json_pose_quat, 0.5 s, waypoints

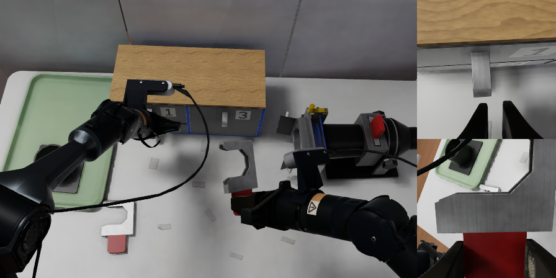R 199 -62 296, 32 70 -64, 37 -71 -60, 40. L 426 139 124, 44 -12 -89, -7 -99 9, 10. Camera -17 -7 956, 44 1 -90, 3 -100 0
{"right": {"position": [0.199, -0.062, 0.296], "rotation": [0.361, -0.898, -0.115, -0.223], "gripper": 0.040}, "left": {"position": [0.426, 0.139, 0.124], "rotation": [0.053, 0.972, -0.025, 0.228], "gripper": 0.010}}

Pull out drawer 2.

{"right": {"position": [0.199, -0.062, 0.297], "rotation": [0.361, -0.898, -0.114, -0.222], "gripper": 0.000}, "left": {"position": [0.423, 0.145, 0.068], "rotation": [0.087, 0.937, -0.027, 0.338], "gripper": 0.036}}
